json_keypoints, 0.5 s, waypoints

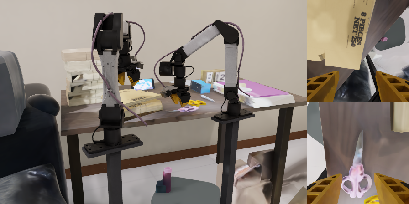R 198 -133 44, 0 -1 -100, 100 -5 0, 52. L 236 133 173, 6 -14 -99, -91 -42 0, 58. Camera -859 632 433, 83 -48 -28, -50 -86 -1
{"right": {"points": [199.0, -131.8, 163.7, 162.5, -131.0, 43.9, 234.3, -134.2, 43.6]}, "left": {"points": [227.9, 150.3, 291.7, 200.2, 116.5, 173.4, 270.9, 149.4, 173.1]}}

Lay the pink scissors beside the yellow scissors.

{"right": {"points": [198.4, -133.8, 130.7, 162.0, -132.7, 10.9, 233.5, -137.0, 10.6]}, "left": {"points": [227.8, 150.4, 291.7, 199.9, 116.3, 173.4, 271.1, 149.5, 173.1]}}
